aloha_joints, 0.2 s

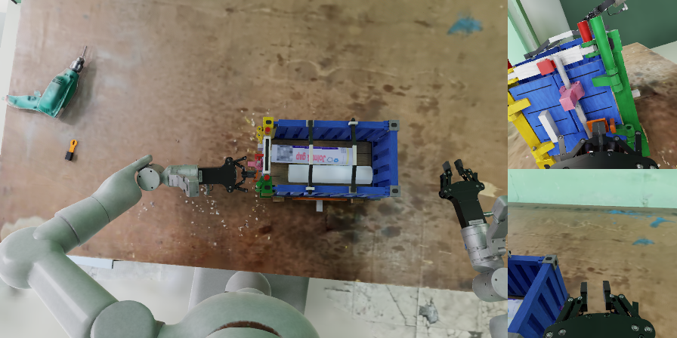R joints 36 116 -64 -120 96 -16 10, 442 -386 258, 92 30 -26, 30 -95 -2, 20. L joints -49 56 92 -88 -50 -46 -30, 372 58 105, 19 -98 2, -95 -19 -26, 0. Camera 265 32 1150, 12 2 -99, 16 -99 0
[-0.860, 0.985, 1.609, -1.536, -0.875, -0.804, -0.522, 0.00, 0.636, 2.019, -1.125, -2.098, 1.675, -0.281, 0.166, 0.28]

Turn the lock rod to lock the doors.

[-0.861, 0.979, 1.608, -1.536, -0.871, -0.799, -0.516, 0.00, 0.636, 2.019, -1.125, -2.098, 1.675, -0.281, 0.166, 0.28]
